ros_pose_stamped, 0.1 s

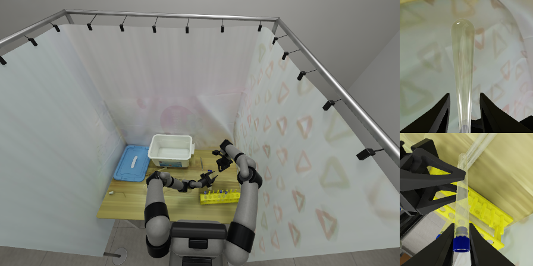R 432 -137 225, -26 19 -94, 58 -75 -32, 15. L 432 -102 161, 64 -76 -9, 73 58 35, 31. Camera -88 6 1235, 64 1 -77, 5 -100 2
right_pose: {position: {x: 0.4321, y: -0.1368, z: 0.2252}, orientation: {x: -0.931, y: -0.326, z: 0.094, w: 0.138}}
right_gripper: {position: 0.0152}
left_pose: {position: {x: 0.4321, y: -0.1015, z: 0.1608}, orientation: {x: 0.426, y: 0.605, z: -0.168, w: 0.651}}
left_gripper: {position: 0.0315}

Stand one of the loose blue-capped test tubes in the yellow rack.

right_pose: {position: {x: 0.4321, y: -0.1371, z: 0.2251}, orientation: {x: -0.930, y: -0.327, z: 0.093, w: 0.140}}
right_gripper: {position: 0.0076}
left_pose: {position: {x: 0.4263, y: -0.0942, z: 0.1611}, orientation: {x: 0.426, y: 0.605, z: -0.168, w: 0.651}}
left_gripper: {position: 0.0320}
